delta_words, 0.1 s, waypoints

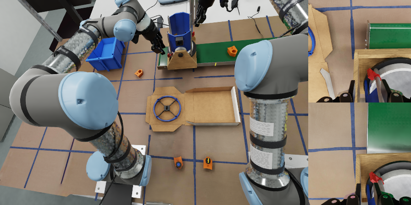R 100 635 759, -31 95 2, -7 0 -100, 22. L -94 636 609, 30 95 -2, 7 0 100, 42. Camera 859, -20 89 42, 98 22 0

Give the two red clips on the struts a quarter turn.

R right 1 tipaway 0 close 22 L right 2 down 2 near 4 tipaway 0 close 40
